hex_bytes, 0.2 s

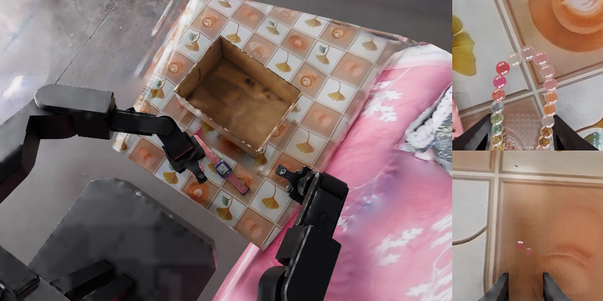R 200 934 73, -26 95 15, 49 0 87, 25. L -118 934 147, 9 99 -11, -82 1 -57, 49. Camera 947, -1 98 19, 100 1 0

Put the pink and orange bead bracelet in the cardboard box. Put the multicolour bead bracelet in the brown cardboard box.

8368007268087FD7FDD6982D80A7187F98027F79E8
